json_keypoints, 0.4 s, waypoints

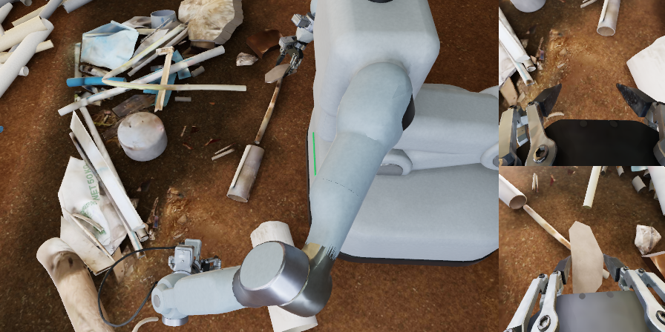R 127 -466 100, 47 25 -85, 46 -89 -1, 61. L 380 310 151, -3 -57 -82, -100 4 1, 98. Camera 226 683 1304, 1 -51 -86, -100 -2 0
{"right": {"points": [70.8, -495.9, 201.6, 108.0, -429.9, 100.1, 145.7, -502.1, 99.6]}, "left": {"points": [383.4, 378.6, 248.8, 320.8, 312.1, 151.1, 438.8, 307.3, 150.2]}}

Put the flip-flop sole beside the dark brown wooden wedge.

{"right": {"points": [30.4, -628.3, 175.5, 85.2, -590.5, 73.7, 96.7, -629.5, 73.4]}, "left": {"points": [383.2, 378.4, 248.9, 320.5, 312.0, 151.0, 439.1, 307.3, 150.2]}}
